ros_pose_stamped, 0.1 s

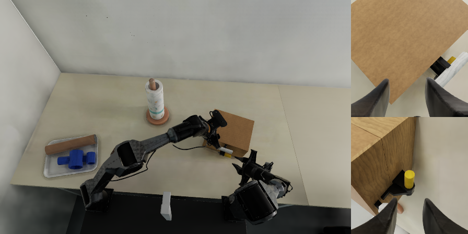R 189 -312 110, 58 45 -68, -81 25 -52, 28. L 290 -196 179, 26 -45 -85, -86 -51 0, 39. Camera -97 -41 1021, 48 2 -88, 6 -100 1
right_pose: {position: {x: 0.1886, y: -0.3121, z: 0.1096}, orientation: {x: -0.613, y: 0.682, z: -0.026, w: 0.398}}
right_gripper: {position: 0.0275}
left_pose: {position: {x: 0.2903, y: -0.1957, z: 0.1787}, orientation: {x: 0.835, y: -0.478, z: 0.236, w: 0.135}}
left_gripper: {position: 0.0388}

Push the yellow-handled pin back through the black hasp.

right_pose: {position: {x: 0.1867, y: -0.3198, z: 0.1117}, orientation: {x: -0.615, y: 0.684, z: -0.034, w: 0.390}}
right_gripper: {position: 0.0283}
left_pose: {position: {x: 0.2984, y: -0.1989, z: 0.2025}, orientation: {x: 0.830, y: -0.470, z: 0.264, w: 0.148}}
left_gripper: {position: 0.0400}
